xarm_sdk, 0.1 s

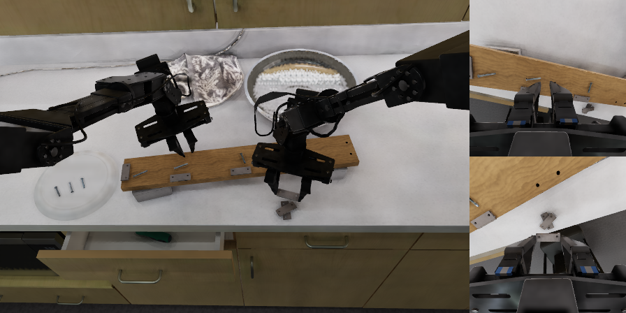R 376 -142 81, -3 0 -100, -45 -89 1, 45. L 506 62 104, 12 -10 -99, 20 -97 13, 16. Camera -6 -18 715, 61 -3 -79, -13 -99 -6
right.set_servo_cartesian([375.5, -141.8, 81.1, 179.3, 1.5, -26.8])
right.set_gripper_position(592)
left.set_servo_cartesian([505.6, 61.7, 104.1, 172.6, -5.7, 12.5])
left.set_gripper_position(205)

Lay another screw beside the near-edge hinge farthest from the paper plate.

right.set_servo_cartesian([388.1, -144.3, 101.6, 180.1, 0.7, -22.4])
right.set_gripper_position(452)
left.set_servo_cartesian([509.3, 95.1, 109.8, 173.4, -7.6, 13.5])
left.set_gripper_position(217)
